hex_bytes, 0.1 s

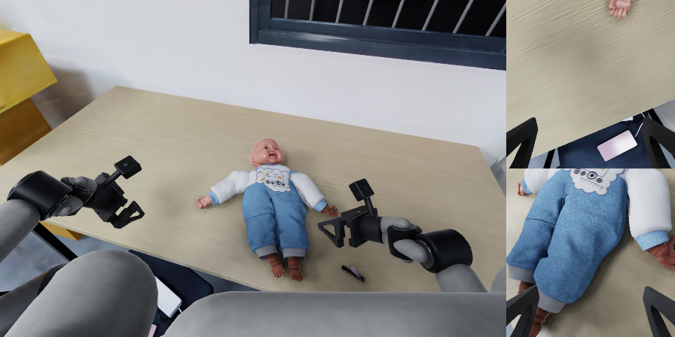R 210 554 354, -55 61 57, 82 26 51, 89. L -317 526 386, 23 87 43, 75 12 -65, 89. Base. Camera 691, 0 71 70, 100 0 0

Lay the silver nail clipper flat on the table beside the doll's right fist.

7CE8297DE7F47CF7CE235800800800800800800023804800800
